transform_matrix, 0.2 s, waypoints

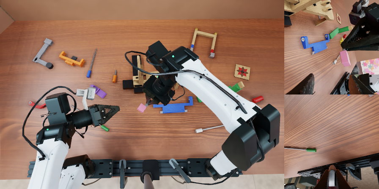R 239 1 158, -26 37 -89, -62 -77 -14, 8. L 210 128 172, 36 -88 -31, -25 -41 88, 41. Camera 62 30 787, 31 0 -95, -1 -100 0
right matrix: 0.742 -0.620 -0.256 0.239 -0.518 -0.772 0.368 0.001 -0.426 -0.140 -0.894 0.158; gripper: 0.008
left matrix: 0.900 -0.246 0.361 0.210 0.240 -0.414 -0.878 0.128 0.365 0.876 -0.314 0.172; gripper: 0.041

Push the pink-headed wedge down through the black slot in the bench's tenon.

right matrix: 0.746 -0.615 -0.256 0.240 -0.506 -0.773 0.382 0.004 -0.432 -0.155 -0.888 0.163; gripper: 0.000
left matrix: 0.959 -0.092 0.267 0.207 0.228 -0.306 -0.924 0.112 0.166 0.947 -0.273 0.181; gripper: 0.040
